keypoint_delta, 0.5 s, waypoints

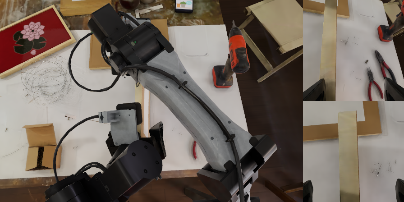R -29 481 289, 5 86 50, 100 -5 -2, 89. L -12 456 98, 29 63 72, 92 -38 -4, 65. Camera 702, 0 94 34, 100 0 0

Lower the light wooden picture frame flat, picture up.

R497509501500506496509499497 L502514500493517491499509487
